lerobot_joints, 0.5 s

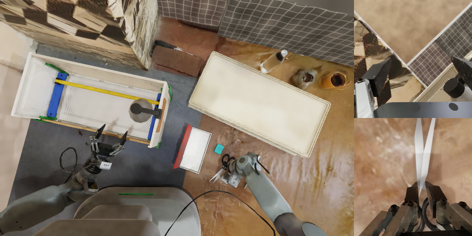R joints -68 24 -22 79 -55 31 -29, 117 -442 12, -18 13 -98, 58 81 0, 13. L joints 68 -38 36 -109 30 -10 -55, 327 37 415, 79 -55 27, -26 -70 -67, 88. Camera 303 -199 1137, 9 2 -100, 0 -100 -2
{"right_j1.pos": -67.7, "right_j2.pos": 24.4, "right_j3.pos": -22.4, "right_j4.pos": 79.1, "right_j5.pos": -55.1, "right_j6.pos": 31.3, "right_j7.pos": -29.5, "right_grip.pos": 13, "left_j1.pos": 68.0, "left_j2.pos": -38.2, "left_j3.pos": 36.0, "left_j4.pos": -108.6, "left_j5.pos": 29.6, "left_j6.pos": -9.9, "left_j7.pos": -55.2, "left_grip.pos": 87}

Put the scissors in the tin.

{"right_j1.pos": -68.7, "right_j2.pos": 18.3, "right_j3.pos": -21.0, "right_j4.pos": 88.1, "right_j5.pos": -49.9, "right_j6.pos": 30.0, "right_j7.pos": -34.1, "right_grip.pos": 0, "left_j1.pos": 68.0, "left_j2.pos": -38.2, "left_j3.pos": 36.0, "left_j4.pos": -108.6, "left_j5.pos": 29.6, "left_j6.pos": -9.9, "left_j7.pos": -55.2, "left_grip.pos": 87}
